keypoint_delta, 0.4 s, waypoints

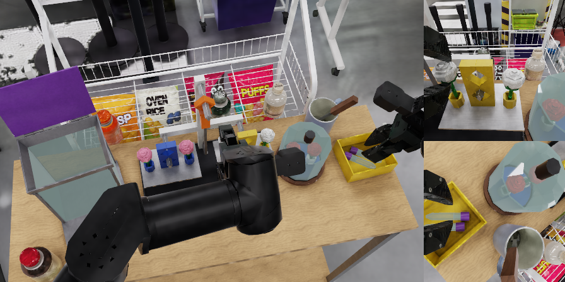R 386 926 485, -34 93 15, 43 1 90, 26. L 34 870 476, -12 68 72, 12 73 -67, 34. Camera 1088, 0 88 48, 100 0 0

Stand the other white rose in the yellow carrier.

R500482499502500506499500498 L500509500499497502500504496
